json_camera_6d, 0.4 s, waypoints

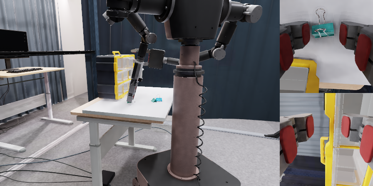R -65 -308 1527, -95 -19 25, -13 96 24, 54. L -65 44 1274, -25 94 23, -15 20 -97, 60. Camera 355, 0 -97 -23
{"right": {"position": [-0.065, -0.308, 1.527], "rotation": [0.290, -0.199, 0.936, -0.132, 0.961, 0.245], "gripper": 0.054}, "left": {"position": [-0.065, 0.044, 1.274], "rotation": [0.957, 0.273, -0.095, -0.152, 0.196, -0.969], "gripper": 0.060}}

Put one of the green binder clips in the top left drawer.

{"right": {"position": [-0.051, -0.309, 1.522], "rotation": [0.293, -0.197, 0.936, -0.141, 0.959, 0.246], "gripper": 0.054}, "left": {"position": [-0.066, 0.051, 1.275], "rotation": [0.958, 0.271, -0.091, -0.148, 0.197, -0.969], "gripper": 0.060}}
